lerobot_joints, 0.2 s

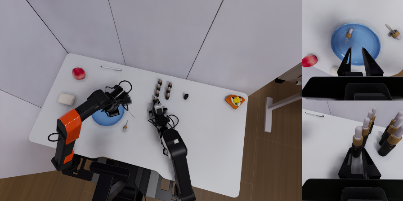R joints 33 133 -40 -84 -9 0, 448 -72 27, 89 41 -20, 42 -91 1, 22. L joints -36 122 -118 75 11 26, 339 135 101, 19 7 -98, -84 -50 -20, 26. Camera 131 -117 1021, 30 7 -95, 23 -97 0
{"right_j1.pos": 32.6, "right_j2.pos": 132.8, "right_j3.pos": -40.0, "right_j4.pos": -84.1, "right_j5.pos": -8.5, "right_j6.pos": 0.0, "right_grip.pos": 23, "left_j1.pos": -35.9, "left_j2.pos": 122.1, "left_j3.pos": -117.7, "left_j4.pos": 74.5, "left_j5.pos": 11.3, "left_j6.pos": 25.8, "left_grip.pos": 28}

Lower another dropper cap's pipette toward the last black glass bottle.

{"right_j1.pos": 32.5, "right_j2.pos": 132.8, "right_j3.pos": -40.1, "right_j4.pos": -84.1, "right_j5.pos": -8.5, "right_j6.pos": 0.0, "right_grip.pos": 0, "left_j1.pos": -35.5, "left_j2.pos": 121.6, "left_j3.pos": -116.2, "left_j4.pos": 73.4, "left_j5.pos": 11.2, "left_j6.pos": 25.2, "left_grip.pos": 28}
